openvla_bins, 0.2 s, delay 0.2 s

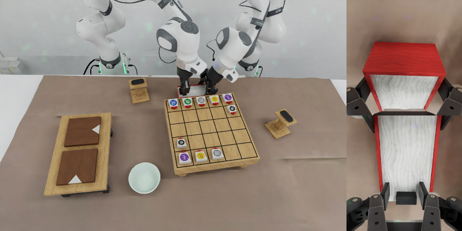R 51 -126 1098, -2 58 81, 14 81 -57, 46. L 137 -114 1128, -44 57 69, 17 81 -57, 87. Camera 873, 2 -59 -81

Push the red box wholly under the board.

128 127 126 128 128 128 132 128 127 127 128 128 128 255
